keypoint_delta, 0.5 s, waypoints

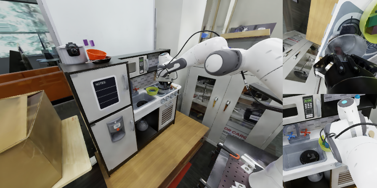R 224 444 933, 16 96 22, -90 5 44, 24. Camera 479, -3 48 88, 100 5 0

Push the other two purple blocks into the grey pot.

R501501501512500495485500509
